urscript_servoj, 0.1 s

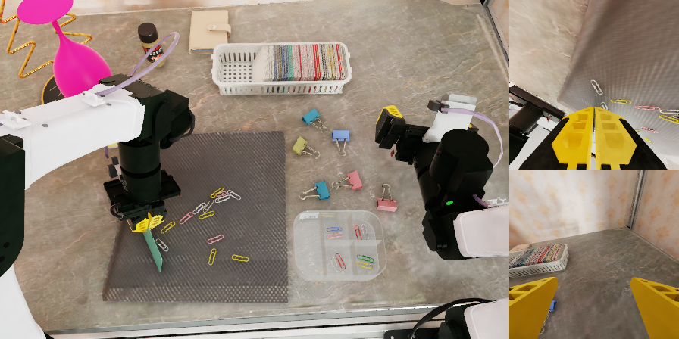R joints 4 89 14 60 11 10, 365 -309 107, 96 -12 -25, -15 -98 -12, 93. L joints -27 113 75 -75 3 -56, 219 166 44, -36 15 -92, 40 -87 -30, 1. Camera -21 -11 703, 45 -1 -89, -5 -100 -1
servoj([0.0657, 1.5458, 0.2383, 1.0464, 0.1840, 0.1773]) # right
rq_move(0) # right
servoj([-0.4692, 1.9641, 1.3071, -1.3114, 0.0470, -0.9854]) # left
rq_move(253) # left

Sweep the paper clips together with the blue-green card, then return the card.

servoj([-0.5076, 2.0059, 1.4153, -1.2301, 0.1186, -0.9959]) # left
rq_move(255) # left
